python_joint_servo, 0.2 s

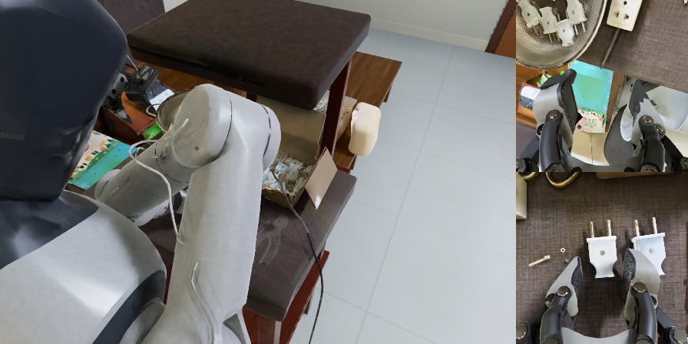R joints 48 -105 -35 -112 143 38 -59, 373 42 19, 71 -7 -70, -11 -99 -2, 43. L joints -70 -37 59 -100 4 -48 -40, 458 285 151, 29 -22 -93, -95 -15 -26, 53. Camera -81 -367 714, 62 33 -71, 47 -88 0
right.servo_j([0.833, -1.828, -0.608, -1.955, 2.494, 0.670, -1.029])
right.gripper.move(0.043)
left.servo_j([-1.214, -0.648, 1.038, -1.741, 0.075, -0.834, -0.693])
left.gripper.move(0.053)

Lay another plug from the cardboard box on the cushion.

right.servo_j([0.889, -1.755, -0.557, -1.966, 2.474, 0.774, -0.961])
